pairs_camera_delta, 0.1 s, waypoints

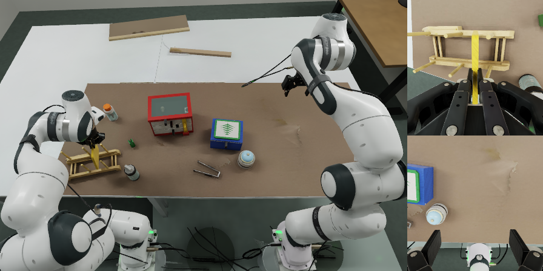R 402 -176 976, 0 56 83, 100 -3 1, 87. L -522 48 1051, -21 54 81, 95 -7 30, 9. Camera 1130, -1 -51 -86

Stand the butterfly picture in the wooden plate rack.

L: position x=+4 y=+3 z=+16 rotation rx=-0.2 ry=+0.1 rz=+0.0 grip=-9
